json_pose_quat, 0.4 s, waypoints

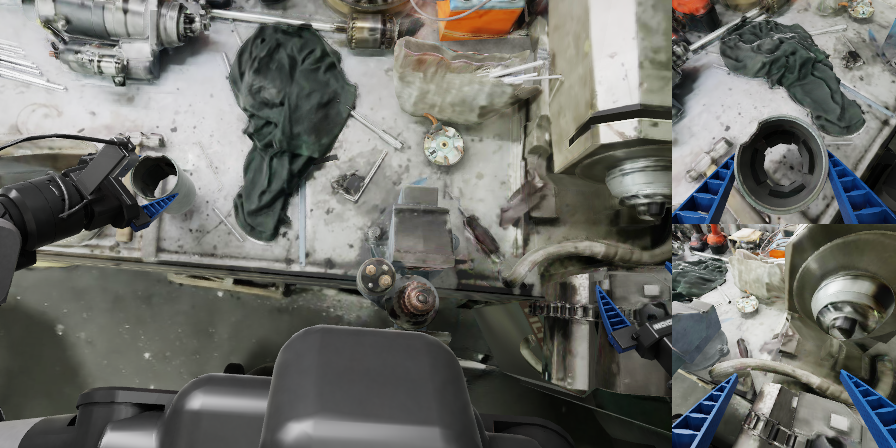R 241 -418 222, 74 29 -60, 38 -92 3, 101. L 358 305 140, 51 -52 -69, -71 -71 1, 78. Camera 148 -2 983, 19 1 -98, 8 -100 0
{"right": {"position": [0.241, -0.418, 0.222], "rotation": [0.075, -0.876, -0.182, -0.440], "gripper": 0.101}, "left": {"position": [0.358, 0.305, 0.140], "rotation": [0.154, 0.850, -0.351, 0.361], "gripper": 0.078}}

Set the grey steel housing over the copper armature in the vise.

{"left": {"position": [0.362, 0.304, 0.168], "rotation": [0.152, 0.847, -0.352, 0.370], "gripper": 0.037}}
